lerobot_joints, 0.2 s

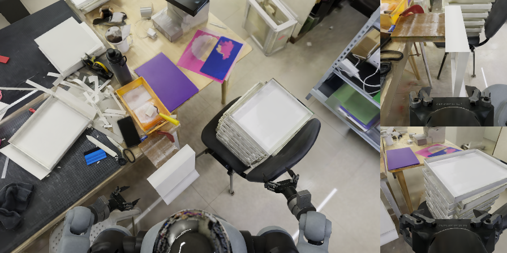R joints -121 74 72 136 20 -32 -37, 300 -342 130, 79 20 -58, 25 -97 0, 102. L joints 129 -61 -62 -124 -6 16 51, 218 280 6, 46 -49 -74, -72 -69 0, 74. Camera 44 -4 1236, 38 2 -92, 1 -100 -2
{"right_j1.pos": -120.9, "right_j2.pos": 73.6, "right_j3.pos": 71.5, "right_j4.pos": 135.6, "right_j5.pos": 20.1, "right_j6.pos": -32.4, "right_j7.pos": -36.9, "right_grip.pos": 100, "left_j1.pos": 129.0, "left_j2.pos": -61.2, "left_j3.pos": -62.4, "left_j4.pos": -123.8, "left_j5.pos": -5.9, "left_j6.pos": 15.8, "left_j7.pos": 51.4, "left_grip.pos": 73}

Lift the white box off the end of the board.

{"right_j1.pos": -120.9, "right_j2.pos": 73.6, "right_j3.pos": 71.5, "right_j4.pos": 135.6, "right_j5.pos": 20.1, "right_j6.pos": -32.4, "right_j7.pos": -36.9, "right_grip.pos": 100, "left_j1.pos": 125.4, "left_j2.pos": -63.1, "left_j3.pos": -51.1, "left_j4.pos": -122.0, "left_j5.pos": 0.6, "left_j6.pos": 15.3, "left_j7.pos": 45.2, "left_grip.pos": 72}
